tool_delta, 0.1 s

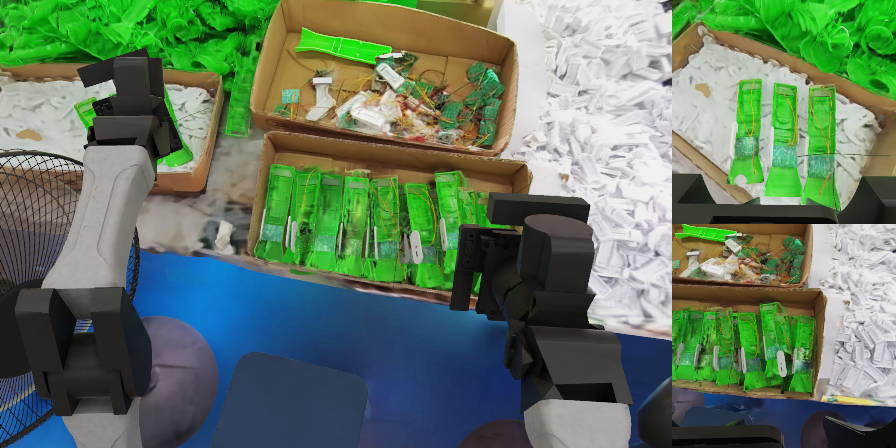R 206 661 276, 6 67 74, 100 -1 -6, 74. L -278 754 534, -37 68 64, 88 4 47, 42. Camera 891, 2 88 47, 100 -2 0

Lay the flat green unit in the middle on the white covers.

R500500500500500500500 L513509477498506497499
